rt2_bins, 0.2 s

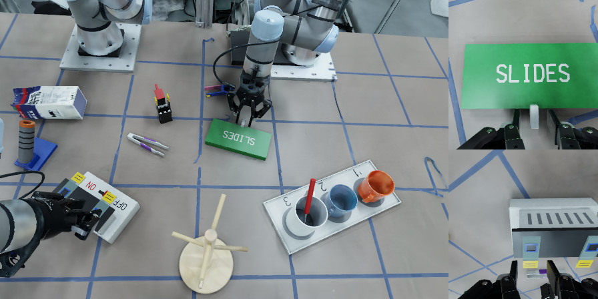R 670 -238 150, -43 26 -87, -51 -86 0, 41. L 338 133 33, 26 -8 -96, -29 -96 0, 37. Camera 881 -1 772, -51 8 -86, 2 100 8

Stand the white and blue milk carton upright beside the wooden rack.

0 128 128 128 128 128 128 138 127 128 132 128 128 128 149
